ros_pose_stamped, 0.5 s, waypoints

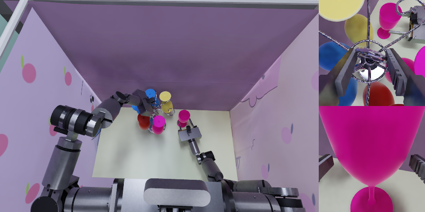R 505 -122 104, 95 28 -14, 28 -96 0, 78. L 509 88 349, 24 -52 -82, -91 -42 1, 29. Camera 52 38 1330, 42 2 -91, 3 -100 -1
right_pose: {position: {x: 0.5054, y: -0.1219, z: 0.1042}, orientation: {x: -0.746, y: -0.106, z: -0.651, w: 0.092}}
right_gripper: {position: 0.0780}
left_pose: {position: {x: 0.5091, y: 0.0885, z: 0.3494}, orientation: {x: 0.805, y: -0.511, z: 0.254, w: 0.165}}
left_gripper: {position: 0.0287}

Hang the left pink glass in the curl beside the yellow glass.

right_pose: {position: {x: 0.5264, y: -0.1142, z: 0.1035}, orientation: {x: -0.743, y: -0.109, z: -0.653, w: 0.092}}
left_gripper: {position: 0.0223}
